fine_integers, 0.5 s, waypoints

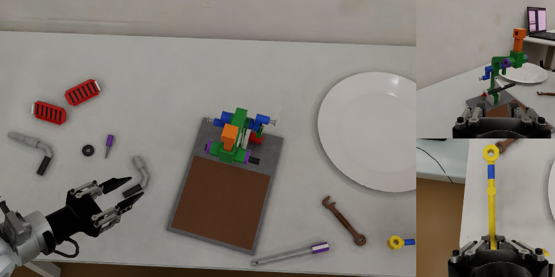R 397 -504 66, 0 9 -100, 99 15 1, 12. L 404 163 214, 63 -69 -36, -72 -69 6, 40. Camera 113 -1 1092, 42 3 -91, 8 -100 0
39730,-50442,6557,-20035,-23329,-1061,1176,40360,16298,21441,20945,-8375,13877,3967

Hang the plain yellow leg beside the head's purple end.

39482,-33495,6758,-12319,-28191,-2667,0,37650,8015,17507,18296,-15382,16969,3988
